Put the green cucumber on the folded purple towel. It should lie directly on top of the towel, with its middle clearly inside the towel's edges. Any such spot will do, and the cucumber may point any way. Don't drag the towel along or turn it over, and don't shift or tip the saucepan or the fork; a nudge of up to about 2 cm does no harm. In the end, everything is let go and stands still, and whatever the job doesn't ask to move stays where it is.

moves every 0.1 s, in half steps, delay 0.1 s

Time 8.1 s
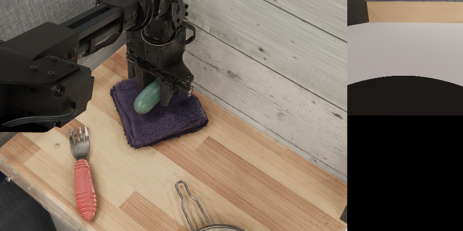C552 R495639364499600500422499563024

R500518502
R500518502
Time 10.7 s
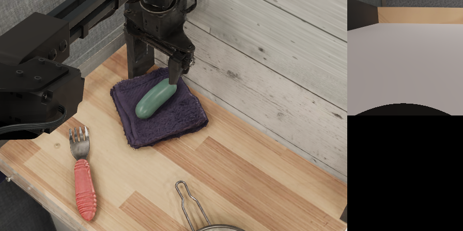C552 R495627365499600500422499563050

R502494498
R502494498
R500494500
R502496500
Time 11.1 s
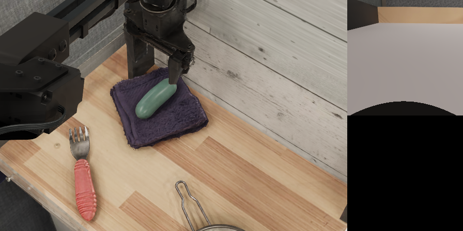C552 R495627365499600500422499563050

hold
hold
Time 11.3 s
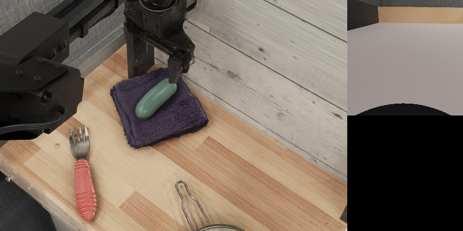C552 R495627365499600500422499563050

hold
hold
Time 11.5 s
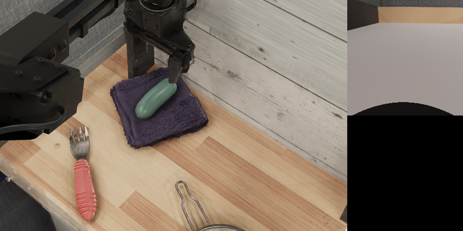C552 R495627365499600500422499563050

hold
hold
